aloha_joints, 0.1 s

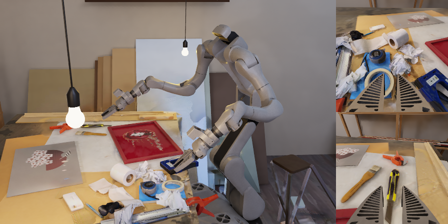R joints -42 -11 14 -99 1 -52 13, 689 -394 76, 83 -6 -56, -6 -100 0, 50. L joints 72 37 -35 -115 -12 55 -48, 488 463 100, 69 -21 -70, -29 -96 0, 30. Camera 982 1685 855, -32 -88 -34, -94 34 0
[1.257, 0.648, -0.609, -2.003, -0.217, 0.964, -0.833, 0.25, -0.741, -0.189, 0.236, -1.735, 0.024, -0.914, 0.230, 0.42]

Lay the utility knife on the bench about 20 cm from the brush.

[1.257, 0.648, -0.609, -2.003, -0.217, 0.964, -0.833, 0.27, -0.739, -0.185, 0.235, -1.730, 0.021, -0.909, 0.227, 0.43]
